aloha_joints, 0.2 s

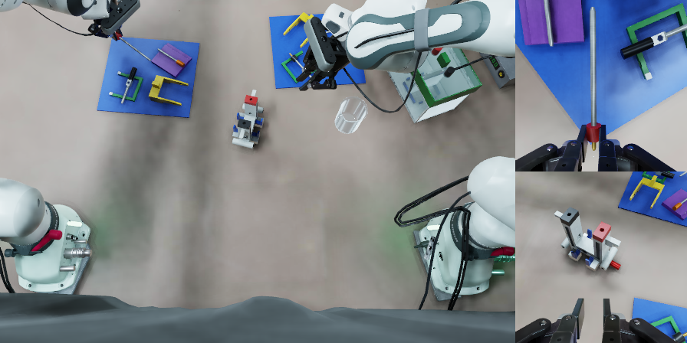R joints -37 20 77 -139 25 155 -92, 365 -120 167, -14 51 -85, 96 27 0, 24. L joints -10 24 -2 -120 5 143 111, 568 411 69, -1 4 -100, -79 61 3, 16. Camera -172 1 1146, 29 0 -96, 1 -100 1
[-0.182, 0.422, -0.042, -2.092, 0.086, 2.498, 1.941, 0.18, -0.639, 0.351, 1.341, -2.434, 0.433, 2.708, -1.603, 0.27]

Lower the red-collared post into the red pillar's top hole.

[-0.185, 0.401, -0.073, -2.062, -0.024, 2.393, 1.773, 0.00, -0.639, 0.351, 1.341, -2.434, 0.433, 2.708, -1.603, 0.27]
